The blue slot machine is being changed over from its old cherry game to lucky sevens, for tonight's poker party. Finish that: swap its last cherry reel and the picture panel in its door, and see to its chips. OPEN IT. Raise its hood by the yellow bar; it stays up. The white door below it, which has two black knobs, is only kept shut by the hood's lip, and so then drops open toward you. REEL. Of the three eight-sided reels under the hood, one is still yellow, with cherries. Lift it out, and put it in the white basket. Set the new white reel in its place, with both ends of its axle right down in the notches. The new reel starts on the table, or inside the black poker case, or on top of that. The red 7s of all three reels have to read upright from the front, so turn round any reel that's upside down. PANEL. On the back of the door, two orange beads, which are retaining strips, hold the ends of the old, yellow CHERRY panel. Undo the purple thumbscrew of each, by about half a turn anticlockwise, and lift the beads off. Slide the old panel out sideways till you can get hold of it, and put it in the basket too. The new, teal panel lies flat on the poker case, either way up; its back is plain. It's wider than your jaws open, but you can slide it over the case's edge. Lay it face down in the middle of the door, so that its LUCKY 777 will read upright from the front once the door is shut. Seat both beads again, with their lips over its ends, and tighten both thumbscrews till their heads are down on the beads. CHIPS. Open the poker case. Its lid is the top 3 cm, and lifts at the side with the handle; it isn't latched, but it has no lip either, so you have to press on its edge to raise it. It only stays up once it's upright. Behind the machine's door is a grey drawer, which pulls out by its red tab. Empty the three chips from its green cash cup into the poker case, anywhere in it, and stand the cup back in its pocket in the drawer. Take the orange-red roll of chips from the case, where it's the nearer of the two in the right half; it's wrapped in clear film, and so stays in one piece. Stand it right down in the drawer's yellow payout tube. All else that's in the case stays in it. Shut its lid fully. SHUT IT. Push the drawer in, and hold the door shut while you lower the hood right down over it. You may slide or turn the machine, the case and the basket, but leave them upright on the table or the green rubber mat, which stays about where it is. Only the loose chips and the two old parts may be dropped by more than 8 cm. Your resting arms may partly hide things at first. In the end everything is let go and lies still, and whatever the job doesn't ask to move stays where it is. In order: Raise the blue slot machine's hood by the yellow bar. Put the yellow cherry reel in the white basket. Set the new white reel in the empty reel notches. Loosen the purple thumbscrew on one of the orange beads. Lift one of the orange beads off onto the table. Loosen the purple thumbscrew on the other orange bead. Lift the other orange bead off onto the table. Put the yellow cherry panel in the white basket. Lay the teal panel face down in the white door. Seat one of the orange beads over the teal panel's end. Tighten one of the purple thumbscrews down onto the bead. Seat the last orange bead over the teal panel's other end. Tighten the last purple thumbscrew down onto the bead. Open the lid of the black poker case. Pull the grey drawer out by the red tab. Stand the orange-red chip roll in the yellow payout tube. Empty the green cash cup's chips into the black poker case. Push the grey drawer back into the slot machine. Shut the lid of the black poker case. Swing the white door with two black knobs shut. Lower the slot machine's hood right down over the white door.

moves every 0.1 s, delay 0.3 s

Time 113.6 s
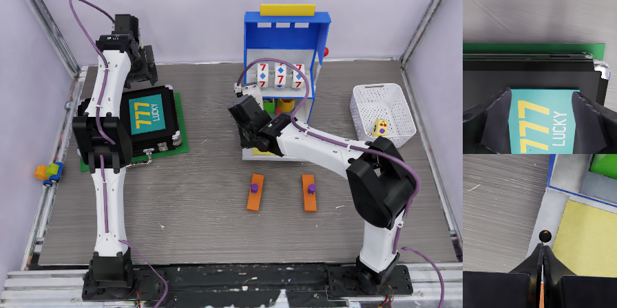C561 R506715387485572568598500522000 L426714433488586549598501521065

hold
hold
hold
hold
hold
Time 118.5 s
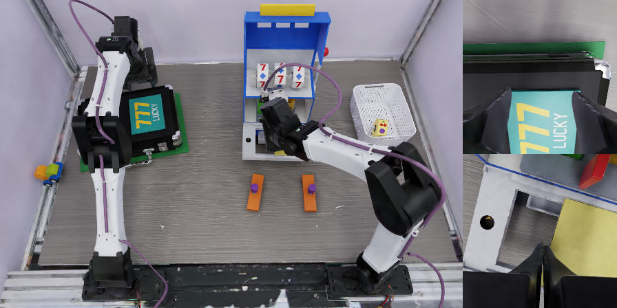C561 R522719386484573567597500523000 L426716432490587548598500519065

R537483465492503538509
R544486462491504541515
R542483464492504542510
R535482471495503539513
R530484475496502535507
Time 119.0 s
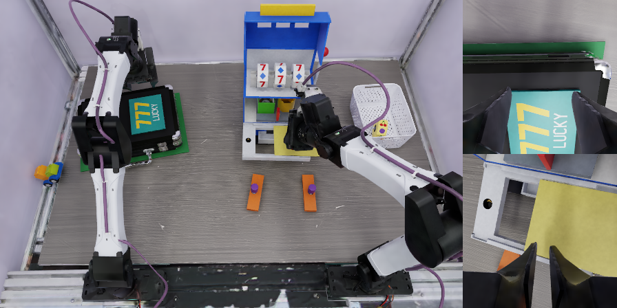C561 R536710380469569566595527516015 L426716432490587548598500519065

R521488485499500531509
R516490495502499528505
R508499507504499527500
R504505516506499526500
R499517522505499525500
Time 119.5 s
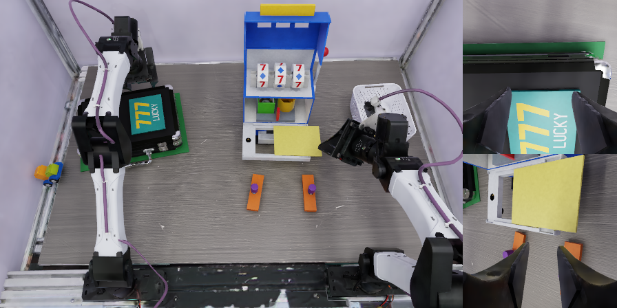C561 R558706371454555570578563502031 L426716432490587548598500519065

R497523524504499523500
R495523518501499518500
R495521513499499514500
R496507508501498509500
R496500505501498506500
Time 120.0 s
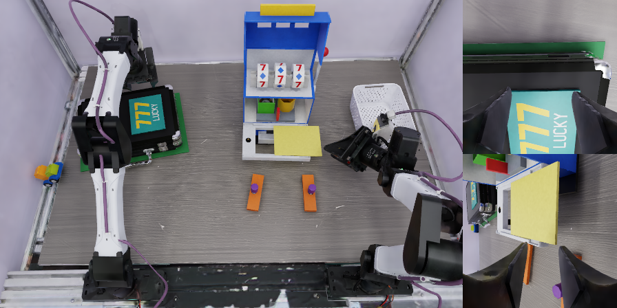C561 R562716376445542572558581497033 L426716432490587548598500519065

R496496502501498505500
R496497501500498504500
R496499500499498504500
R496500499499498504500
R496501499498498503500
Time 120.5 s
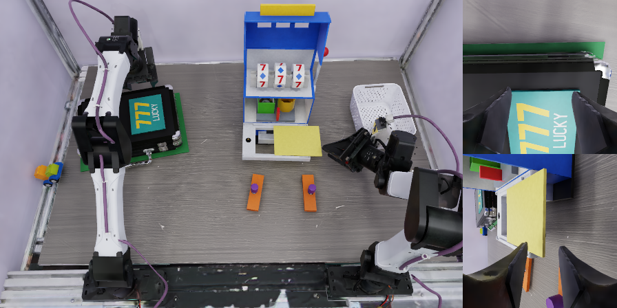C561 R562719378443537573553585498033 L426716433490587548598500519065

R498502499498499502500
hold
hold
hold
hold
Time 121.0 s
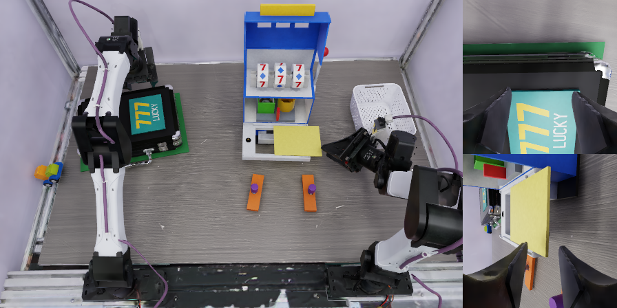C561 R561719378441536572550586498033 L426716433490587548598500519065

R496501508501501500500
R492503515
R489505520
R487503524503502499500
R487499524505501498500
R488498523505501498500
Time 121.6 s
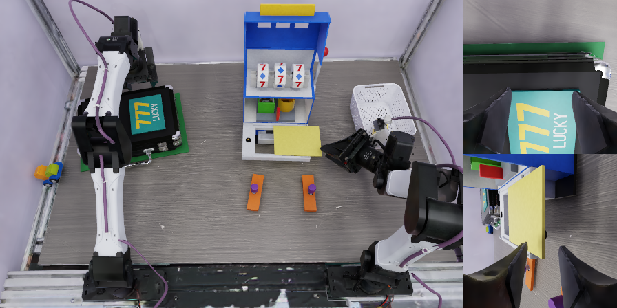C561 R561721378440537571549587495033 L426716433490587548598500519065

R493496518505501498500
R497495515504502498500
R499495511504502497500
R500495510504502497500
R500495510504501497500
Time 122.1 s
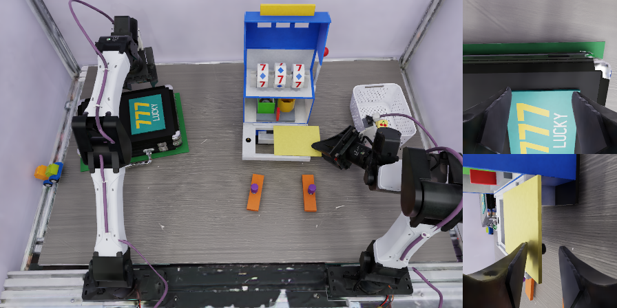C561 R556724383439537570548588495033 L426716432490587548598500519065

R499495509504501497500
R499495508503501498500
R499497505
R500498502
R501498501
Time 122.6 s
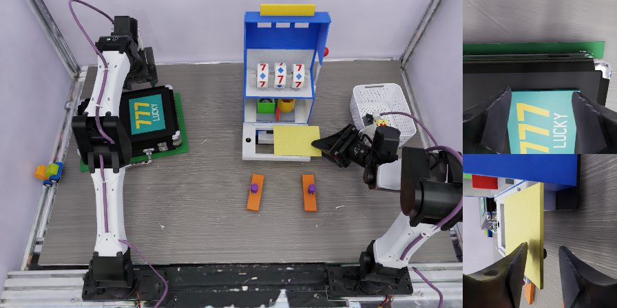C561 R556724384440537571549587496033 L426716432490587548598500519065

hold
hold
R500499500500500500492
R500499500500500500492
R500499500500500500484
R500499499500500500484
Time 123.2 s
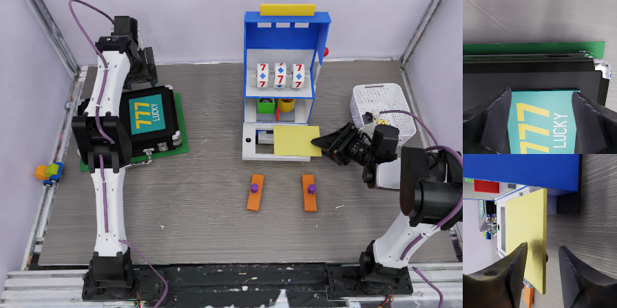C561 R556723385441536572550587497032 L426716432490587548598500519065

R500500499500500500486
R501503498499501500489
R501503498499501499494
R501503498499500499494
R502495495496500499494
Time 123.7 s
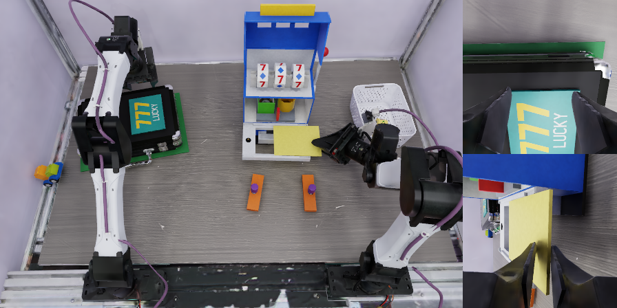C561 R555722386440535572549587498015 L426716432490587548598500519065

R503487492493500500490
R504474492493500500490
R504468493494500500491
R504468493494500500492
R505469494493501500494
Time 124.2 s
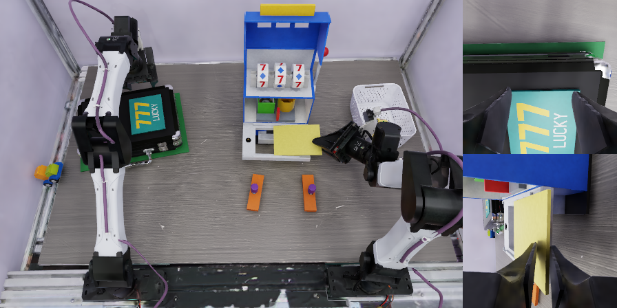C561 R555718385440535572548587497012 L426716432490587548598500519065

R510476492492505499500
R515479490490508499500
R527482478488518499500
R537483468486526498500
R547482457485534498497
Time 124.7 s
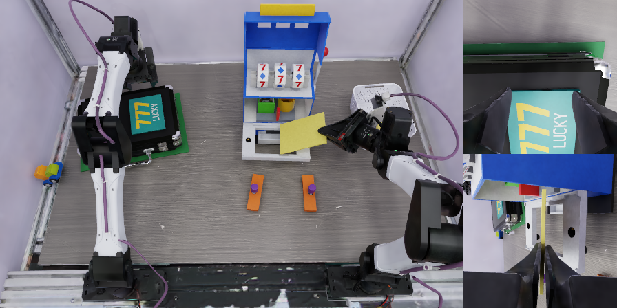C561 R557704384442538572550586494004 L426716432490587548598500519065

R551486449484538498497
R552495457484540500497
R551500467486540501497
R549501488490540501497
R550493503495540500497
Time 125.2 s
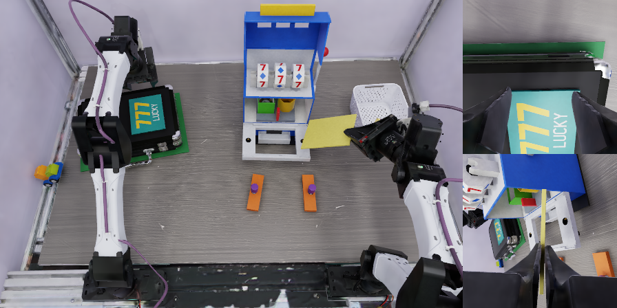C561 R571691373472545585551582474004 L426716432490587548598500519065

R553486524501543499497
R555479539506545497497
R552482553508545496497
R553484562509547495497
R550485563510544495497
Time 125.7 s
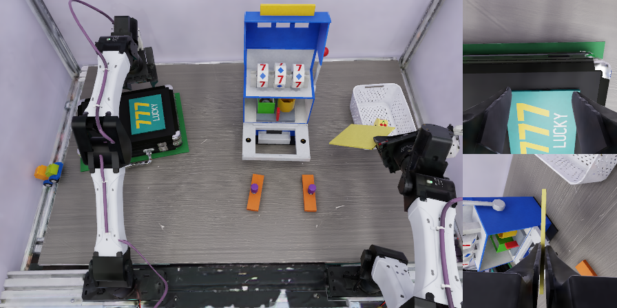C561 R587691368510554584537576447004 L426716432490587548598500519065

R546482560512541494497
R538480553514534495497
R531482548514528496497
R520493537512519498497
R513502530511513499497
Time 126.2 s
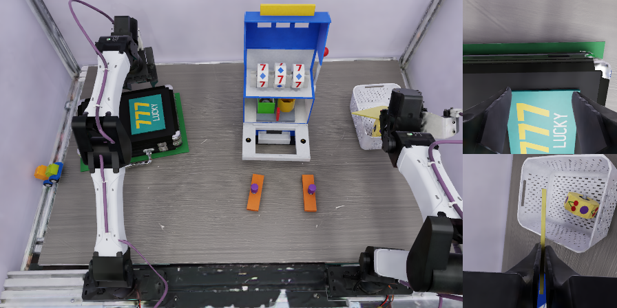C561 R602694388550555567516570431004 L426716432490587548598500519065

R507514523511508500497
R503522521511505500497
R502533516508504500497
R501544511505503500497
R501541507502503501497
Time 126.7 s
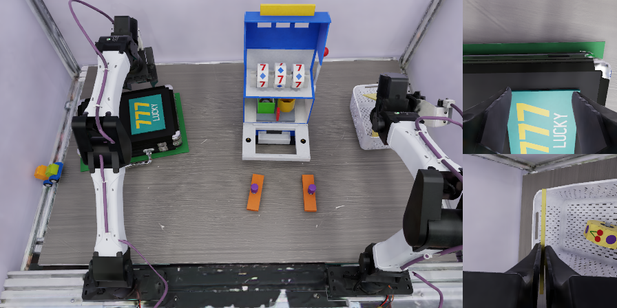C561 R608696401565548559506574433004 L426716432490587548598500519065

R500535504502503501497
R500519503503503501497
R501509502504503501497
R501503501504503501497
R501503500503503500497
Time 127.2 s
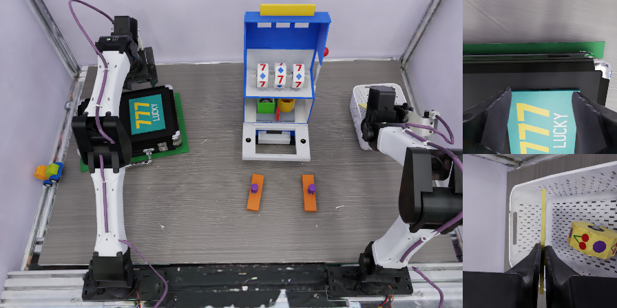C561 R608712404566548558505574433004 L426716432490587548598500519065

R502504499503503500497
R502505499502503500497
R501505499
R501504500
R500503500
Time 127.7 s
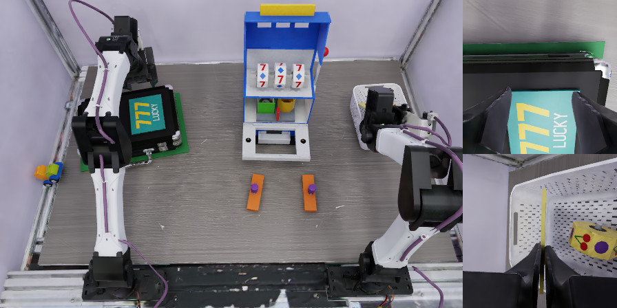C561 R608712404566547559505575434004 L426716432490587548598500519065

hold
hold
R500501499500499500527
R499500500500499500527
R499501499499499500523
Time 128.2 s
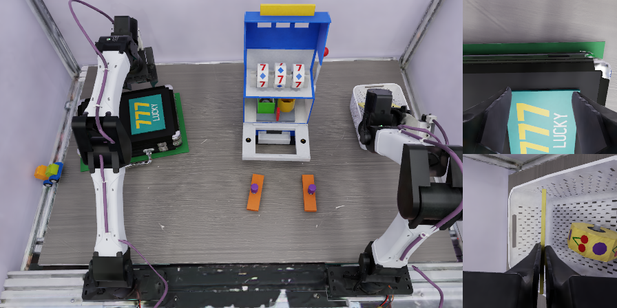C561 R609713404567546558503576435004 L426716432490587548598500519065

R500500500
hold
hold
hold
R500495489498499501500
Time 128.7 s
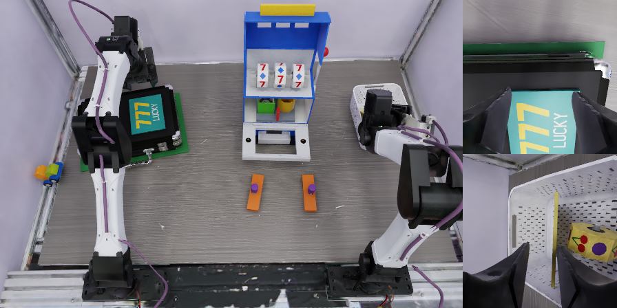C561 R609714404567546558503577436029 L426716432490587548598500519065

R501491479496499501500
R502483469495500501500
R503475465496500501500
R502467470496499501500
R502465473495499501500
R503468482497499501500
R503466491500500500500
